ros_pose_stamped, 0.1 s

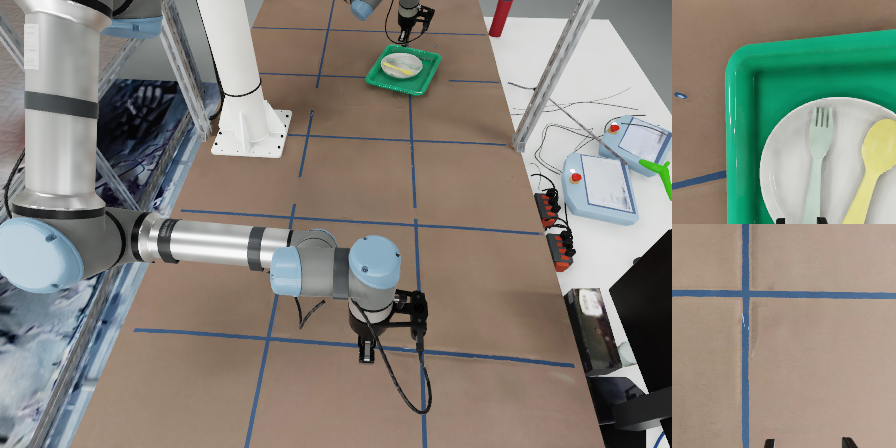R 460 -855 198, 0 -8 -100, 0 -100 8, 47. L 569 478 126, 6 37 -93, -30 -88 -37, 24. Camera 435 -1116 982, -7 58 -81, 100 9 -2
right_pose: {position: {x: 0.4595, y: -0.8548, z: 0.1975}, orientation: {x: 0.999, y: 0.002, z: 0.001, w: 0.040}}
right_gripper: {position: 0.0467}
left_pose: {position: {x: 0.5691, y: 0.4780, z: 0.1261}, orientation: {x: -0.969, y: 0.152, z: 0.000, w: 0.193}}
left_gripper: {position: 0.0241}

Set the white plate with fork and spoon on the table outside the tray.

right_pose: {position: {x: 0.4594, y: -0.8548, z: 0.1973}, orientation: {x: 0.999, y: 0.001, z: 0.001, w: 0.040}}
right_gripper: {position: 0.0461}
left_pose: {position: {x: 0.5470, y: 0.3906, z: 0.0995}, orientation: {x: -0.966, y: 0.169, z: -0.030, w: 0.192}}
left_gripper: {position: 0.0239}
